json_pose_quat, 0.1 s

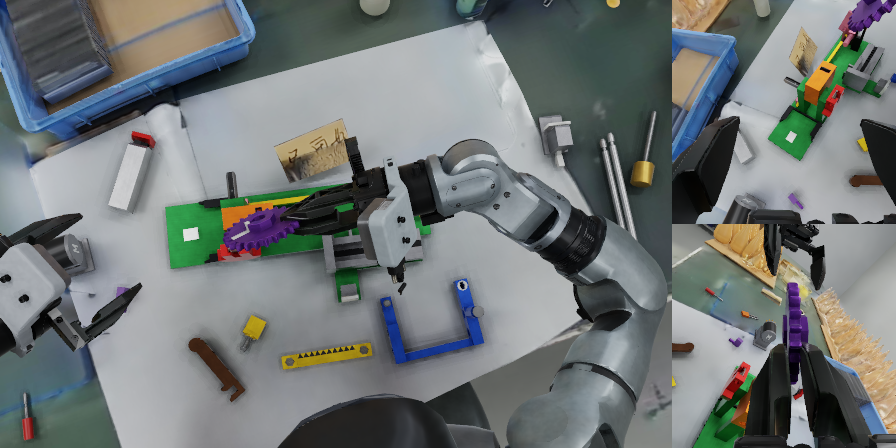R 268 11 249, 8 99 -14, 82 2 57, 7. L 288 192 249, 39 -72 -57, -91 -39 -13, 81. Camera 155 4 824, 17 -5 -98, -30 -95 0
{"right": {"position": [0.268, 0.011, 0.249], "rotation": [0.281, -0.375, -0.656, -0.592], "gripper": 0.007}, "left": {"position": [0.288, 0.192, 0.249], "rotation": [0.203, 0.724, -0.512, 0.414], "gripper": 0.081}}

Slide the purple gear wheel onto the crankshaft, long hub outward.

{"right": {"position": [0.273, -0.002, 0.256], "rotation": [0.306, -0.411, -0.604, -0.611], "gripper": 0.000}, "left": {"position": [0.296, 0.191, 0.252], "rotation": [0.157, 0.701, -0.535, 0.444], "gripper": 0.082}}
